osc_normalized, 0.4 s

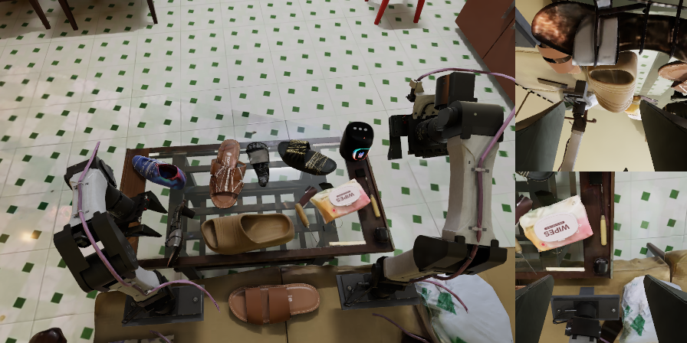R 269 -356 308, 46 -1 -89, -1 -100 1, 87. L 194 312 134, -18 -39 -90, 98 -9 -15, 73. Camera -134 48 964, 50 -3 -87, -7 -100 -1

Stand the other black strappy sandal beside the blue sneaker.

[0.000, 0.000, 0.000, 0.000, 0.000, 0.000, -0.99, -0.003, -0.001, 0.001, 0.006, -0.001, 0.004, -0.69]
